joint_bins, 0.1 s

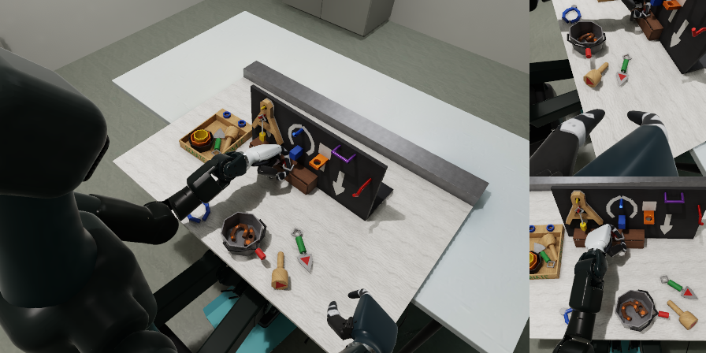R joints -61 -109 81 -33 40 10 -6, 340 -349 215, 34 63 -69, 92 -36 13, 26, tips -6 68 200, 0 112 197, -12 80 139, -35 88 135, -57 99 133. L joints -48 -11 8 25 76 11 -28, 620 20 72, 29 -69 -66, 94 35 5, 5, tips -14 96 188, -7 154 171, 5 111 123, 28 117 119, 51 127 115. Camera 28 -422 942, 47 43 -77, 67 -74 0

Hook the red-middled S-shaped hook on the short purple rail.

128 128 128 128 128 128 128 70 128 128 128 128 128 128 128 128 128 128 128 128 128 128 128 128 128 128 126 129 129 126 0 128 128 128 128 128 128 128 128 128 128 128 128 128 128 128
